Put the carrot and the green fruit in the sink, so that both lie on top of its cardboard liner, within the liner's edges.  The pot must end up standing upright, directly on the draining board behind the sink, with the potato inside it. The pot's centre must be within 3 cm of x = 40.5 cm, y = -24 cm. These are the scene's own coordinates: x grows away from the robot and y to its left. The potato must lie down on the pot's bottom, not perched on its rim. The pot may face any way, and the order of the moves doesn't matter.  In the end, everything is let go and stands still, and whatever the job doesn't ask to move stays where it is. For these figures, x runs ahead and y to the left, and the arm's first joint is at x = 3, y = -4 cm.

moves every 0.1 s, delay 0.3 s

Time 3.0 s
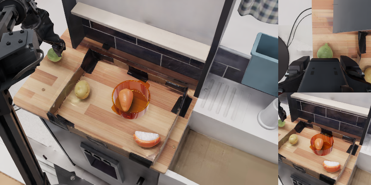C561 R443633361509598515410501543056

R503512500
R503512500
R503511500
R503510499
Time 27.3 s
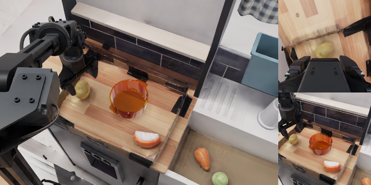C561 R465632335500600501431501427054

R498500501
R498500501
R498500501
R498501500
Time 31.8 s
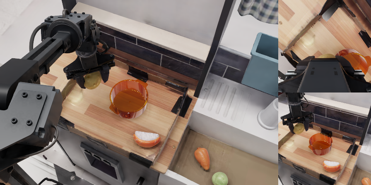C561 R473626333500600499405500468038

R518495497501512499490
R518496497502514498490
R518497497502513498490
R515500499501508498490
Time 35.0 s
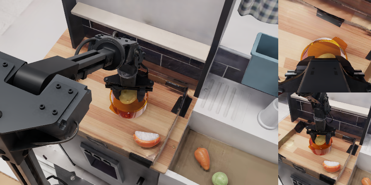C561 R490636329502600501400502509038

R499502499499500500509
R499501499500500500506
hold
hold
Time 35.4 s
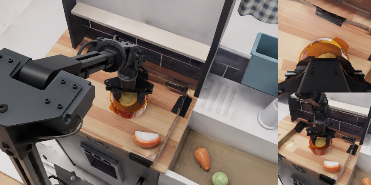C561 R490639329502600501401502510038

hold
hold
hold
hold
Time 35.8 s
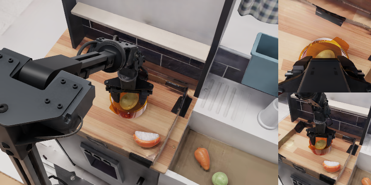C561 R490639329502600501401502510046

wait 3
R500494501
R501488502
R499478504501499498500
R495470503501499497500
R490475506502499496472
R484488507502498496472
R483495505500497497485
R489496503
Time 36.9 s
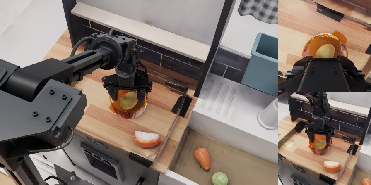C561 R489633328503600499401503512040

R492498502
R493501501
R493501501
R493502500500499498500
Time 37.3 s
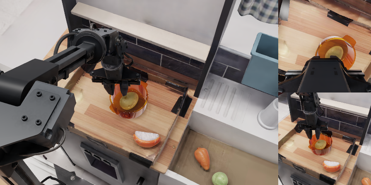C561 R484632330506600500401506510019

R493502500
R492502501
R494502501
R496501501
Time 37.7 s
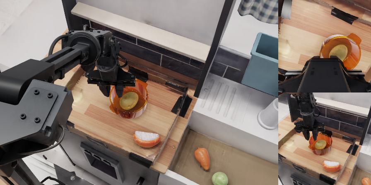C561 R481633330507600498401507511019

hold
hold
hold
hold
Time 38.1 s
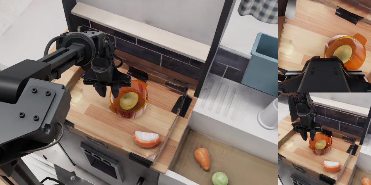C561 R479633330507600499401507510019

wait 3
R502505500
R504510499500501499500
R503507499
R502509498
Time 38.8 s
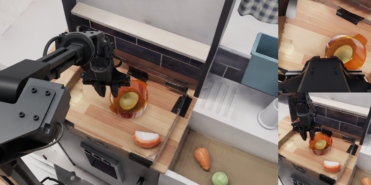C561 R479633330508600500401508509019

R502509499
R501510498
R502509498
R502509498
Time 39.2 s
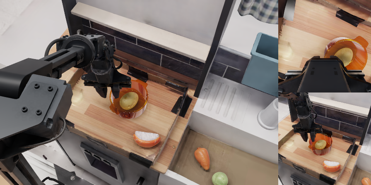C561 R479636331509600501401509509019

R502509499
R501507498
R501504498499501501481
R502502499499501501481
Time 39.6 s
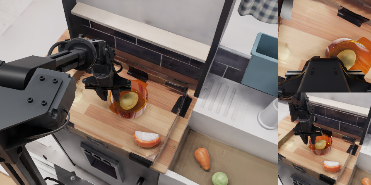C561 R479639331509600501401509509019

R502502499499501500494
R502502499
R501502499
hold
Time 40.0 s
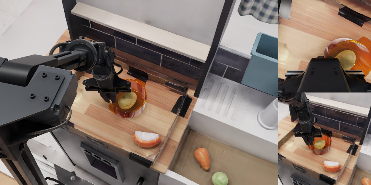C561 R479640330509600501401509509004

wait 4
R501492501500500501496
R500484503501500501496
R501471502501497500496
R500459503503493500496
R510461499505489500496
R519470492504485500496
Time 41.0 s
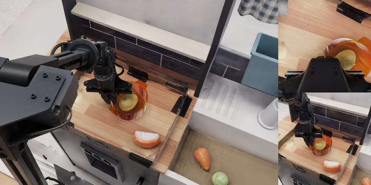C561 R480639329508600496401509509004

R525482486503488500496
R527490485503490500496
R528494483503490500496
R527496482503490500496
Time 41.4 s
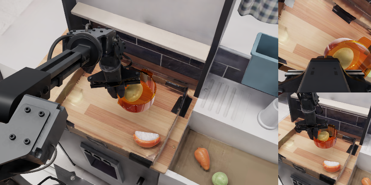C561 R486628326508600499401508491004

R527497482502490500496
R527497482502490500496
R528497482502491499496
R529497483502491499497
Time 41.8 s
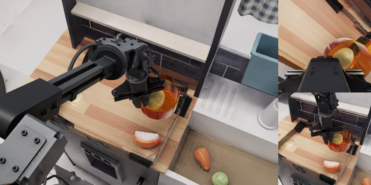C561 R497627319507600500404507474004

R528498484502490500496
R529499483502490499497
R532501487502490499496
R532502490502490499497
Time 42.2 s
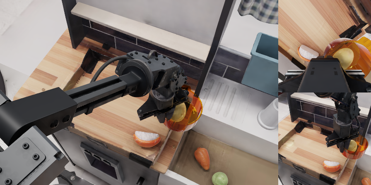C561 R509627311507600501409506458004

R533505496502490499497
R533507500502490499496
R529510510502493499497
R525511519502496499497
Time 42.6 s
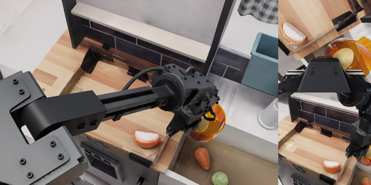C561 R521629305506600503417506444004

R518510524502497499497
R512508525502498499497
R508505523
R504501517502498499497
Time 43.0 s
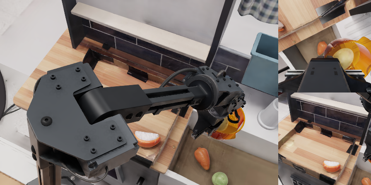C561 R532635308506600503422506438004

R503500514
R504500515
R504499516
R503498514502498498497
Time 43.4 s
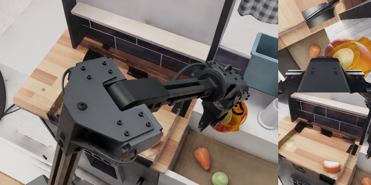C561 R536638313505600504423506437004

R502499513
R502499513
R502500513
R501501511
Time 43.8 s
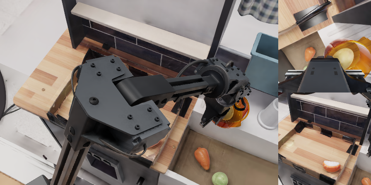C561 R537640316506600504423507437004

R500500509
R498500507
R497499506
R497499506
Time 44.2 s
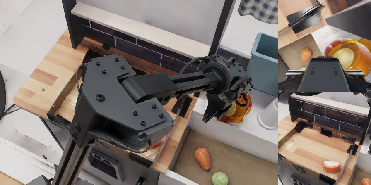C561 R539640318507600505423509437004

R497499506
R497499506
R498500504
R498500503
R498500502
R500499502
hold
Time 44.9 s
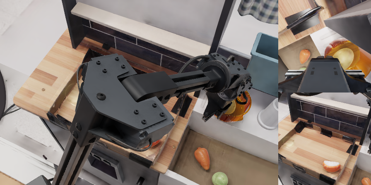C561 R539640319507600506423509437004

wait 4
R500500500500500500517
R500500500500500500516
R500500500500500500511
R501497499
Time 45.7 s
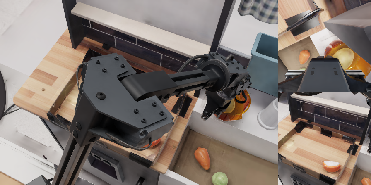C561 R539640320507600506424509436006

R501498498
R501498499
R502491499
R501484500
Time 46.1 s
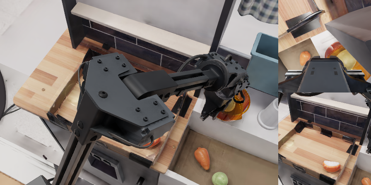C561 R538641320506600505424508436018

R501474500
R502461500
R496461493501501497536
R490464486501501497536
R484474480500500499521
R480486477
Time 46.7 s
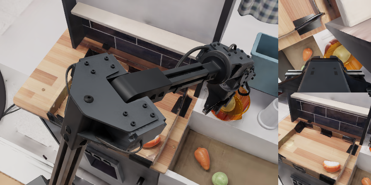C561 R538631320506600505424508436026

R475490480
R473489485
R473490491
R476492494
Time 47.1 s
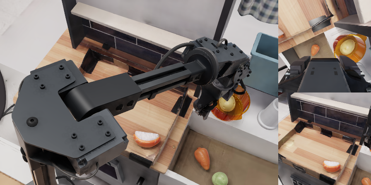C561 R531623314507600506424509436053

R480493497
R488495498
R490496498
R489497498
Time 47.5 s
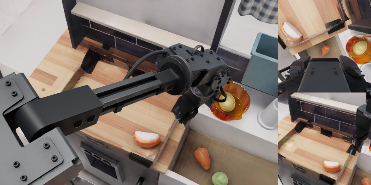C561 R522620310507600506424509436053

R489497498
R490497498
R491497498
R491497498
